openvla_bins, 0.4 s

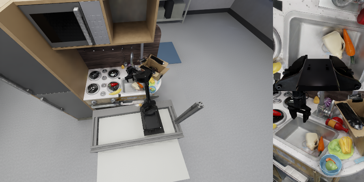R -58 -104 975, -1 50 87, 96 -22 15, 42. Camera 926, -1 -51 -86

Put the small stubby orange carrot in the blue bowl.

111 125 131 129 128 128 212
